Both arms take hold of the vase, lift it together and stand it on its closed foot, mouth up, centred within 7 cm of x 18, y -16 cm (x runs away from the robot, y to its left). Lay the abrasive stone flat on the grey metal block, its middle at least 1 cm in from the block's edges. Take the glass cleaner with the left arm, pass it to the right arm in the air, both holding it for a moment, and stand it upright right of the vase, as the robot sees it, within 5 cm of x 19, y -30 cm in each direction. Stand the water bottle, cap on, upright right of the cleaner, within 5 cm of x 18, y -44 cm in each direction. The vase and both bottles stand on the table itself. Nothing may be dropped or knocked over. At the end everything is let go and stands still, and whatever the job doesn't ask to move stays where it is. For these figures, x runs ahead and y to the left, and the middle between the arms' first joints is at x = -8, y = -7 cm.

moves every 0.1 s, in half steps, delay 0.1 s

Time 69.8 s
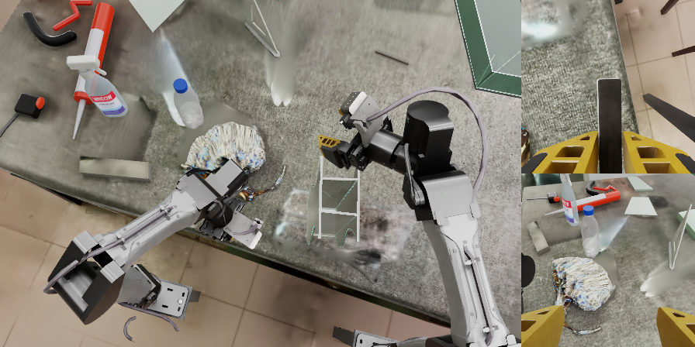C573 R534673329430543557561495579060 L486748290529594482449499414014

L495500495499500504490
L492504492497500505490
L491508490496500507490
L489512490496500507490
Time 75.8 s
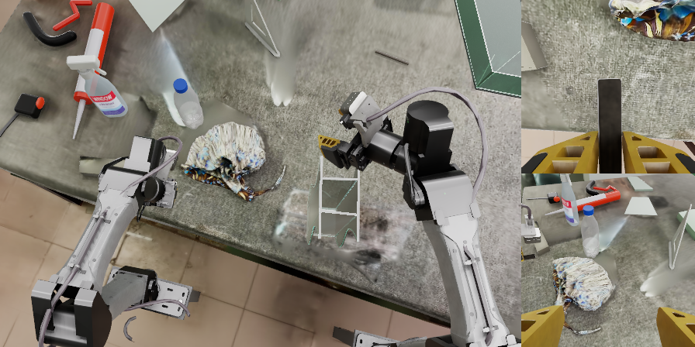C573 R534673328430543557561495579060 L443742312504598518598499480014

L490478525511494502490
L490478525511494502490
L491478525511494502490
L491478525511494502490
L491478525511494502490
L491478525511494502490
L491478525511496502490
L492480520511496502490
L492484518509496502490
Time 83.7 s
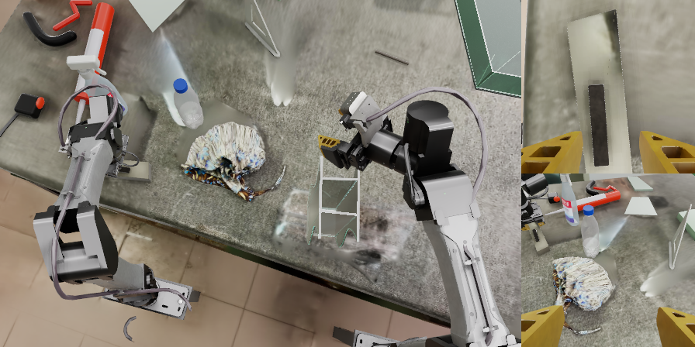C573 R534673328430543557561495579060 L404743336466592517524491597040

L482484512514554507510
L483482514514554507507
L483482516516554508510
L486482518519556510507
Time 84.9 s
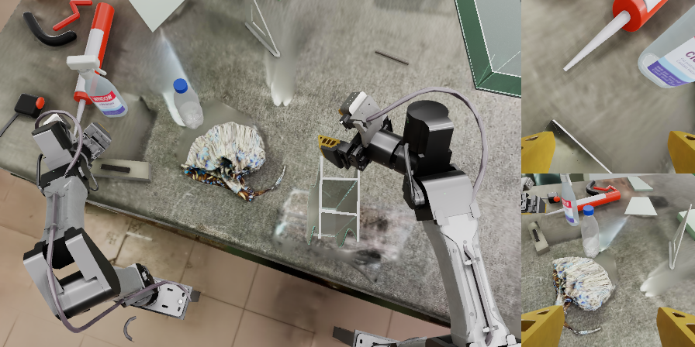C573 R534673328430543557561495579060 L391738347483572567581471552078

L504488516525558510509
L506496515525558510506
L510500516525558510509
L511500514528558512507
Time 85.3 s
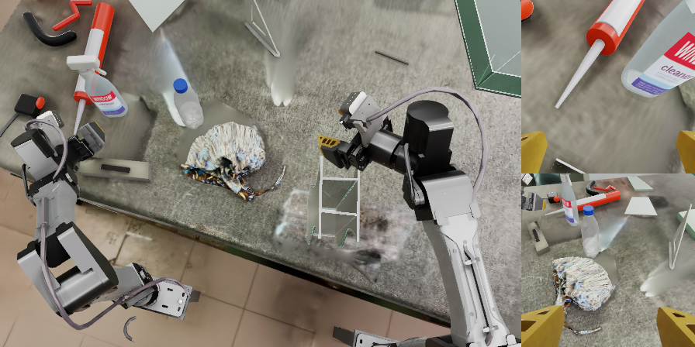C573 R534673328430543557561495579060 L388736349494562578590470531088

L514496515528556512500
L514492517530556513500
L517488521532554515500
L515478527535554516500
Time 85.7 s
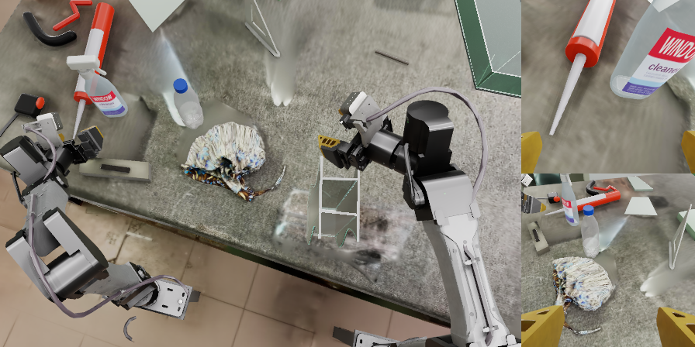C573 R534673328430543557561495579060 L387738352509552585596473506093

L519472535535554518500
L520466540538552522500
L522468540536548522500
L522472534531540517500
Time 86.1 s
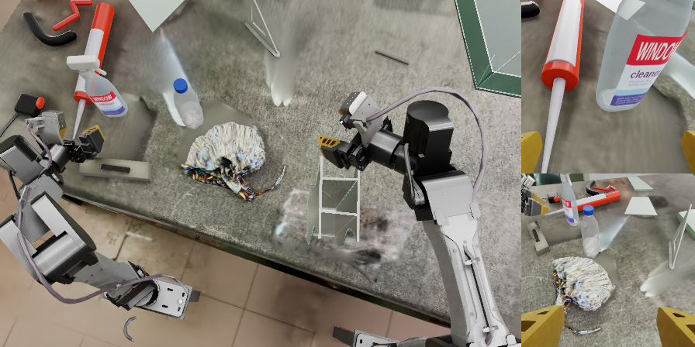C573 R534673328430543557561495579060 L388738357525541588596481481093

L521476528526534514500
L520476524524528513500
L517476521519524512500
L520480522517522510500
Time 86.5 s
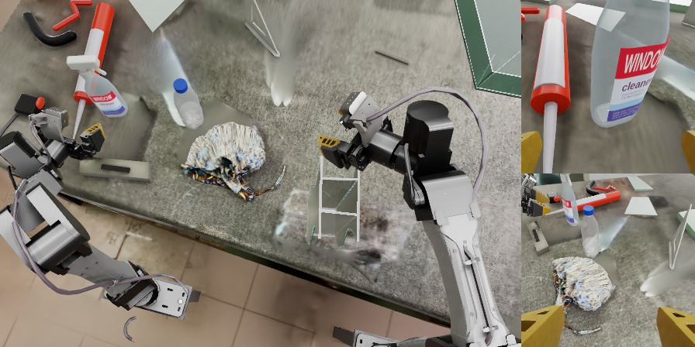C573 R534673328430543557561495579060 L389737360534534588594489468093

L520482524517522510500
L520484524517522510500
L517484521514518509500
L514482515514514507500
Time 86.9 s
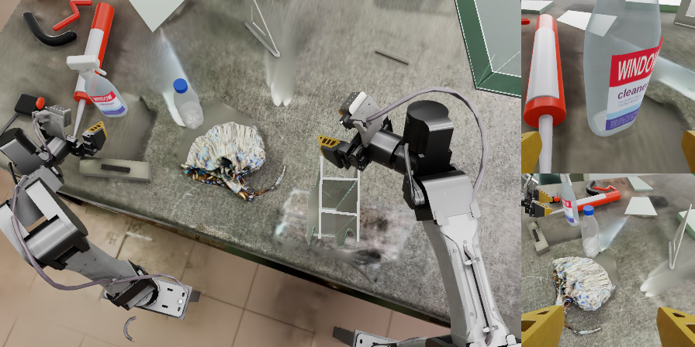C573 R534673328430543557561495579060 L390738362538532587592493462093

L513480511512512505500
L511482510509512504500
L512484507507510503500
L510484508507510503500
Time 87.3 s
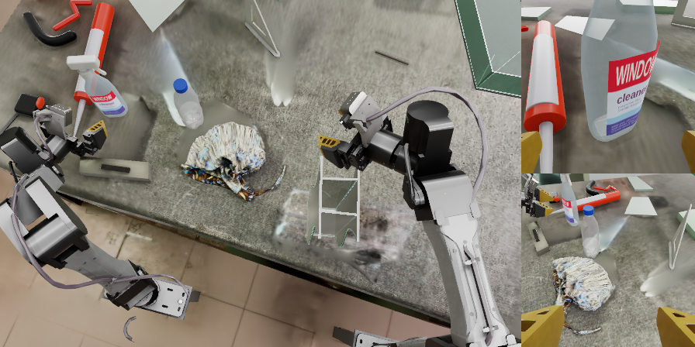C573 R534673328430543557561495579060 L391737363539530587592496461093

L510486508507510503500
L510486508507510503500
L510486508507510503500
L510486508507510503500
L510486508507510503500
L510488506504508501500
L510490506504506501500
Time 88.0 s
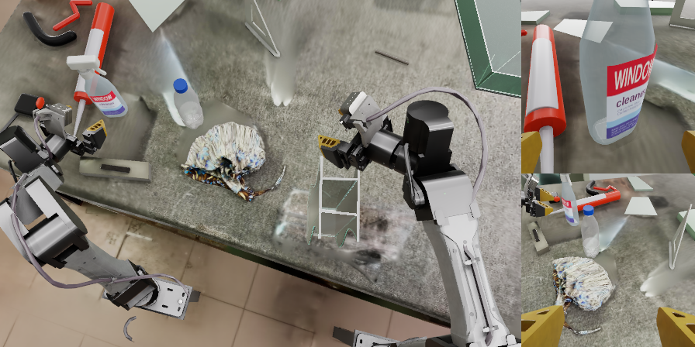C573 R534673328430543557561495579060 L391736363540530587591497459093

L508490506504506501500
L508492506504506501500
L508490506504506501500
L507490504504506501500
L508490506504506501500
L508490506504506501500
L505490505504506501500
L505490505504504501500
L505490505504504501500
L516494525508512498500
L527496543513518495500
L541500562518526490500
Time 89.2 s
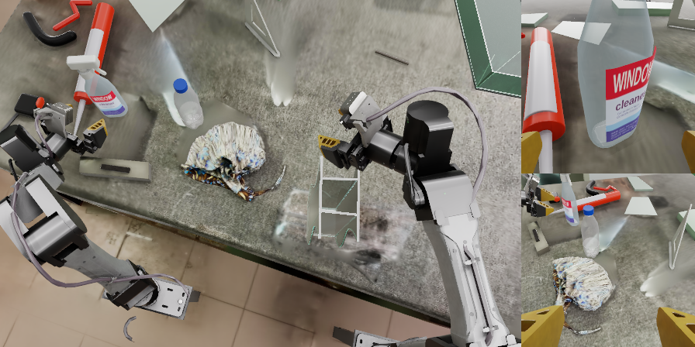C573 R534673328430543557561495579060 L391736365542528587590499457093

L551504568517530484500
L550504562514530480500
L548504554510528481500
L536500539506522482500
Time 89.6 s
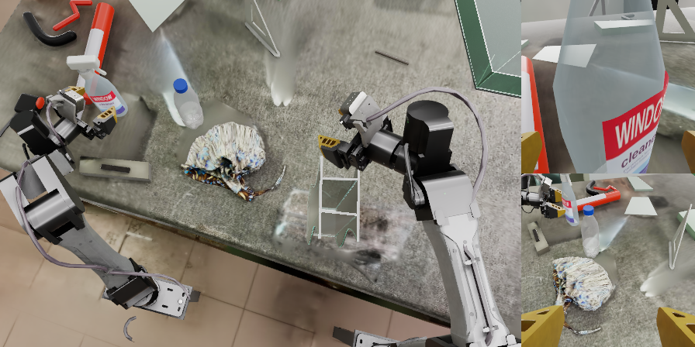C573 R534673328430543557561495579060 L398738377554516583584502445093

L529498528503518485500
L518496514499512488500
L512494507498508492500
L509492504499506496460
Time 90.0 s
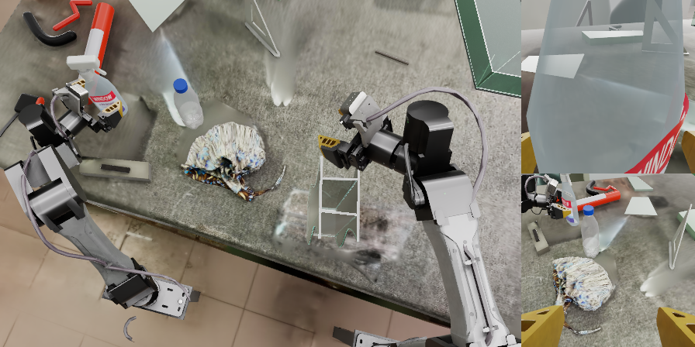C573 R534673328430543557561495579060 L401739381560511579580498440093

L507492504501506498460
L507494504501506498460
L507494504501504498460
L505494503502504500460
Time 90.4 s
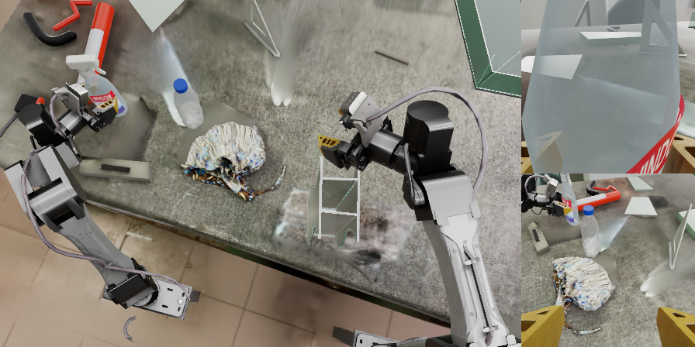C573 R534673328430543557561495579060 L401739381561511579579498439059

L507496503500504500460
L505494503500504500460
L507464503504504501490
L507434503507504503490
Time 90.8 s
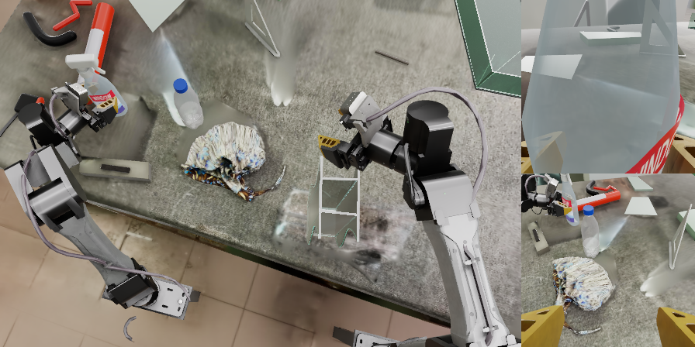C573 R534673328430543557561495579060 L401739381561511579579497439059

L505398503510504506490
L505364503514504509490
L504332507526504514490
L504346507529504518490
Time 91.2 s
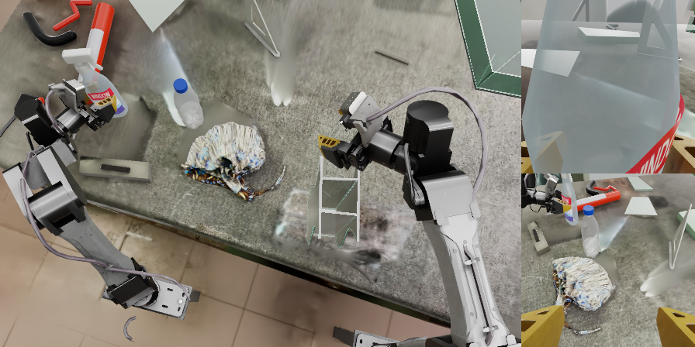C573 R534673328430543557561495579060 L401732381561512578579493439059

L505348505526504516490
L506372501521504511490
L508380500522504513490
L510410498517504510490
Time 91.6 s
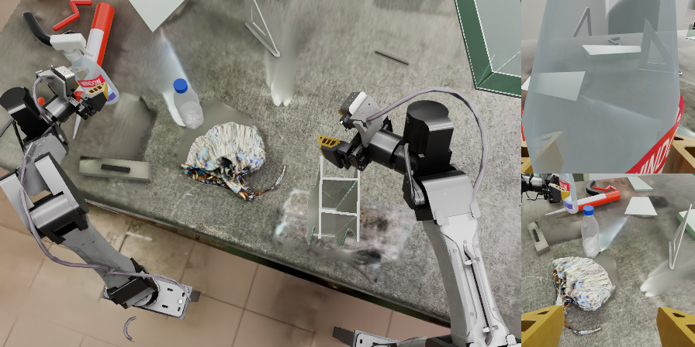C573 R534673328430543557561495579060 L400721382561510579579498439059

L509434496512504507490
L509454496510504506490
L509460496509504504490
L511464495509504504490
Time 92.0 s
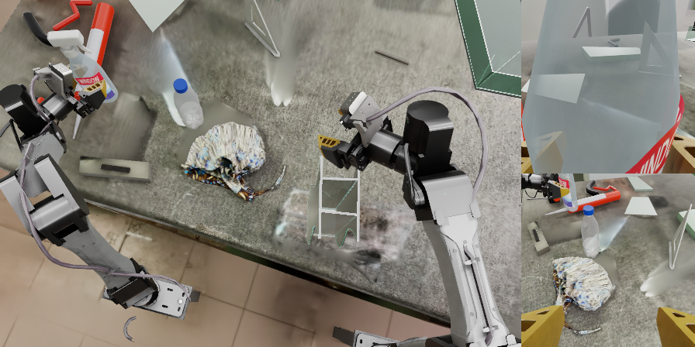C573 R534673328430543557561495579060 L400720382561511579579496439059

L511470495507504504490
L509476496505504503490
L511482495
L511486495504504501490
L511484495504504501490
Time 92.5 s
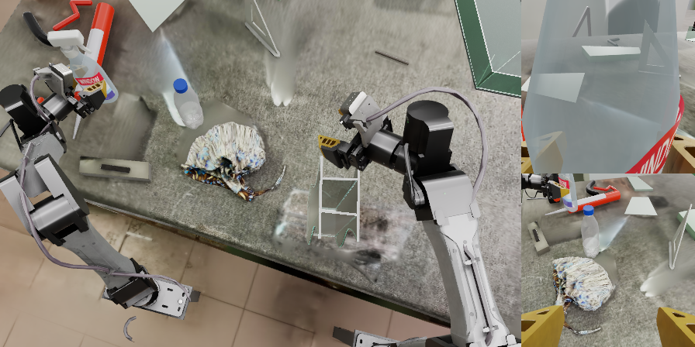C573 R534673328430543557561495579060 L400720382561511579579496439059

L511486495
L511486495
L511486495
L511486495
L511486495
L511486495
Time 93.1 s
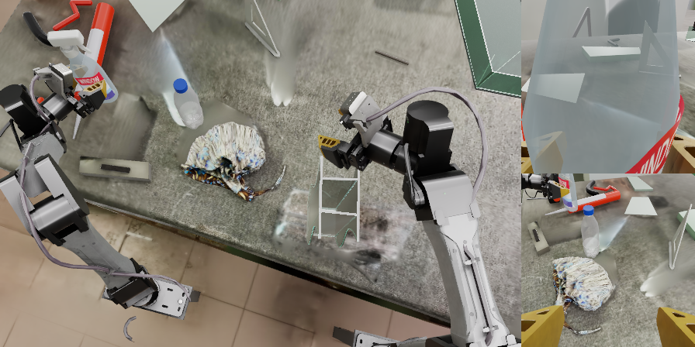C573 R534673328430543557561495579060 L400720382561511579579496439059

L511488495
L509488496
L505486495
L503486495
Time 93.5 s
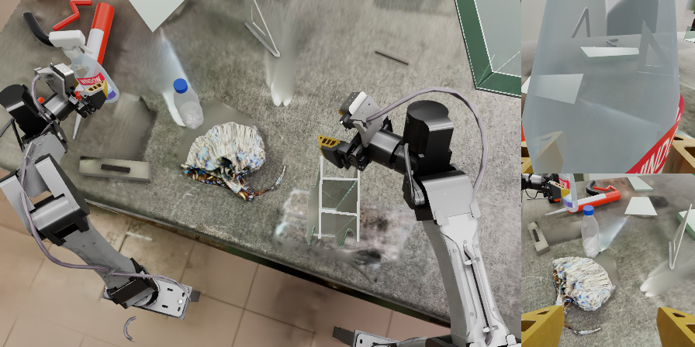C573 R534673328430543557561495579060 L401720382562511578579496438059

L503486495
L503486495
L503486495
L503486497
L503486497
L503486497
L503486497
L522480478502504501490
L542474459505508503490
L558464443507514504490
L565448435512520507490
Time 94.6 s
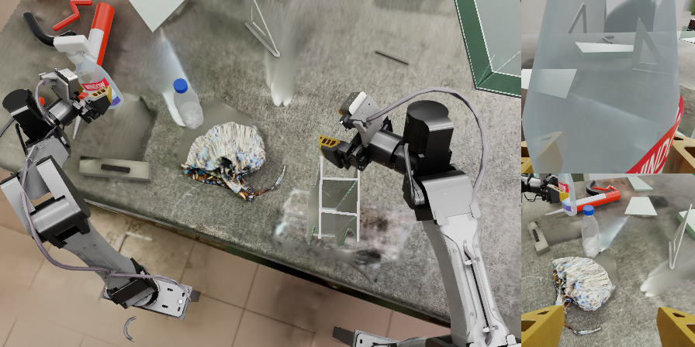C573 R534673328430543557561495579060 L406722377564512576577492437059

L566446431514522509490
L548458450512516507490
L548466450510516508490
L553470444510516506490
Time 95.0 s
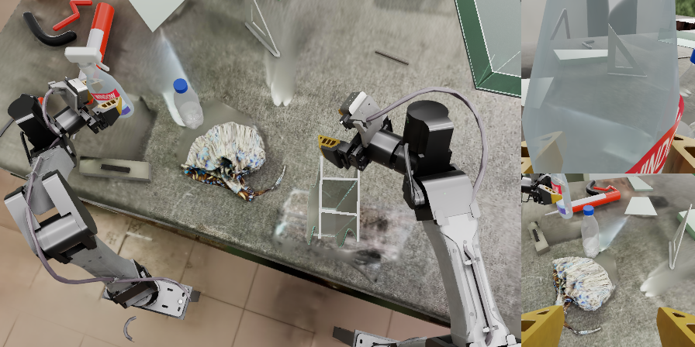C573 R534673328430543557561495579060 L414717369569510571572495431059

L562464434512520507490
L548462452512516507490
L551462453514516507490
L555466448512516507490
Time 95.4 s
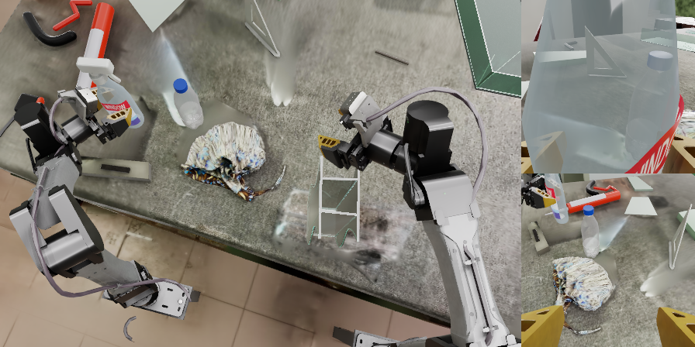C573 R534673328430543557561495579060 L422714361574510566567496426059

L568468439509518504490
L549468455514514505490
L551468457512514505490
L557474456507514504490
